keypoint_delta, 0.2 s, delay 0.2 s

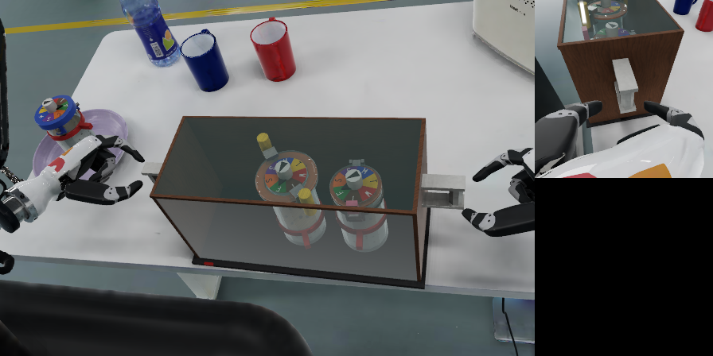R 109 569 370, -79 49 37, 43 0 90, 45, tips -8 99 205, -9 166 211, -16 119 145, -37 124 145, -55 128 144. L -351 567 486, 87 49 -3, 4 0 100, 45, tips -17 111 185, -12 184 187, 1 134 131, 21 141 129, 39 150 128. Camera 715, -20 77 60, 97 25 0

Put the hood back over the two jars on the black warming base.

R513492494499501495506501508t500501500i500499500m500500500 L486493499498503507498503494t500500500i500500500l500500500
